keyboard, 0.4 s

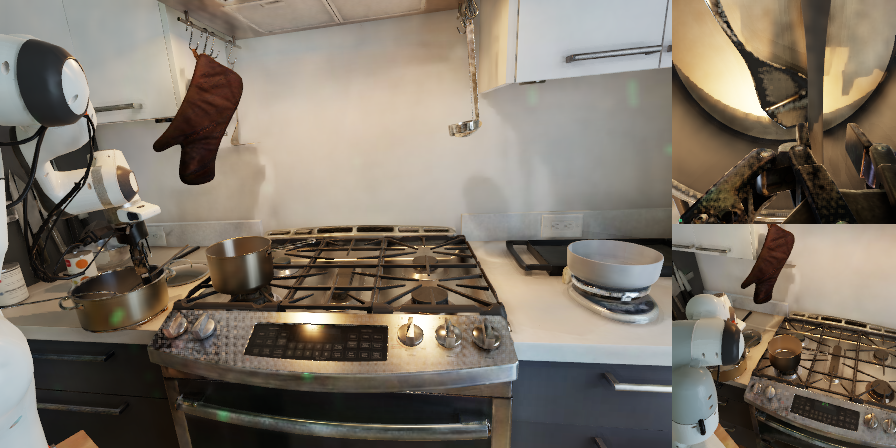R -547 354 910, 7 100 5, -46 -1 89, 32. Camera 429, -2 26 97, 100 8 0

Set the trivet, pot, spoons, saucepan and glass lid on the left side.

> a32 r51 w65 i5 q1 l9
